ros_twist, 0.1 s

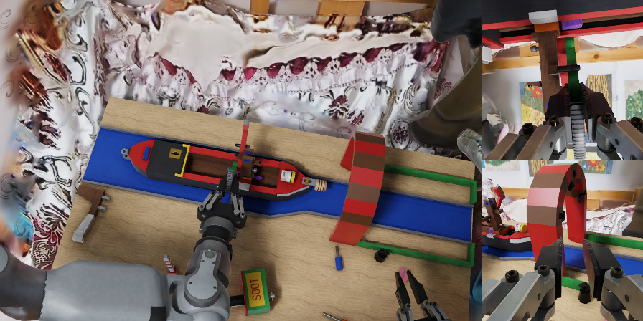R 323 -218 308, 96 21 -19, 20 -98 -8, 20. L 528 89 249, 93 -14 -35, 16 99 3, 10. Camera 106 59 1290, 40 1 -92, 3 -100 0

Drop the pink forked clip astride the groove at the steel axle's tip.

right_twist: {linear: {x: -0.047, y: -0.066, z: -0.134}, angular: {x: 0.04, y: 0.28, z: -0.62}}
right_gripper: {position: 0.019}
left_twist: {linear: {x: 0.000, y: 0.000, z: 0.000}, angular: {x: 0.00, y: 0.00, z: 0.00}}
left_gripper: {position: 0.000}
